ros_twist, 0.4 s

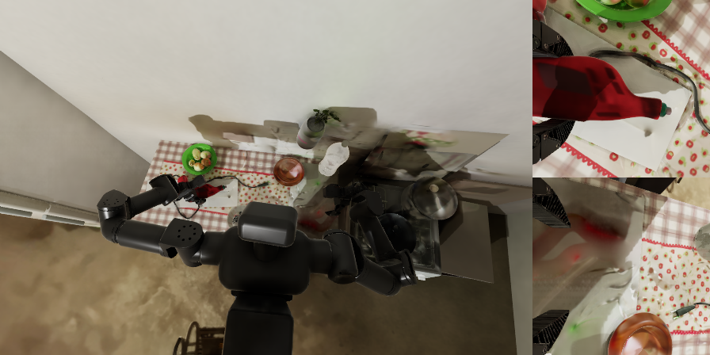R 274 -296 156, -2 34 -94, 100 4 0, 105. L 288 392 48, 16 -22 -96, -84 -55 -1, 70. Camera -3 5 1350, 31 2 -95, 8 -100 1

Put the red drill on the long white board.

right_twist: {linear: {x: 0.000, y: 0.000, z: 0.000}, angular: {x: 0.00, y: 0.00, z: 0.00}}
right_gripper: {position: 0.105}
left_twist: {linear: {x: 0.003, y: -0.001, z: -0.032}, angular: {x: 0.00, y: 0.00, z: -0.01}}
left_gripper: {position: 0.105}
